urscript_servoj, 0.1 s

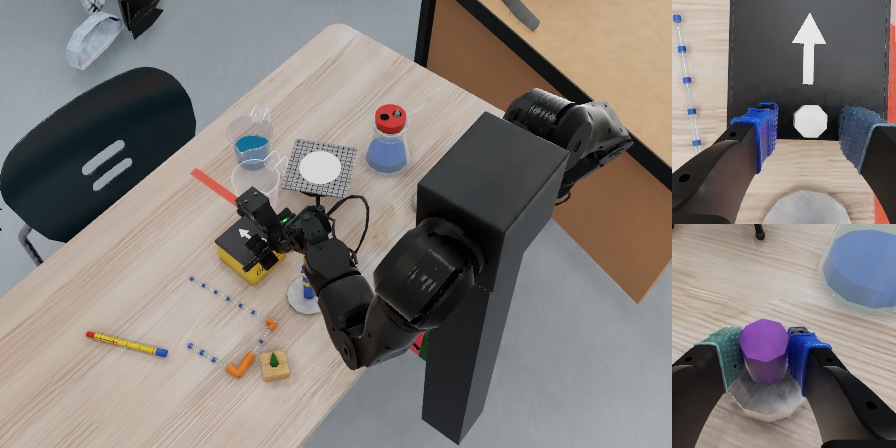R joints -7 51 -56 66 49 1 47, 209 -247 49, 86 30 -42, 33 -94 0, 25. L joints -18 -6 26 80 -11 23 55, 358 65 83, 54 -3 -84, -6 -100 0, 36. Camera -186 544 1206, 35 -44 -83, -78 -63 1
servoj([-0.1244, 0.8941, -0.9800, 1.1450, 0.8602, 0.0113, 0.8131]) # right
rq_move(185) # right
servoj([-0.3098, -0.1046, 0.4625, 1.3897, -0.1894, 0.3990, 0.9605]) # left
rq_move(156) # left

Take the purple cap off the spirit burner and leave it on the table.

servoj([-0.1408, 0.9363, -0.9770, 1.1973, 0.8775, -0.0025, 0.8087]) # right
rq_move(255) # right
servoj([-0.3102, -0.1045, 0.4600, 1.3890, -0.1915, 0.3968, 0.9591]) # left
rq_move(155) # left
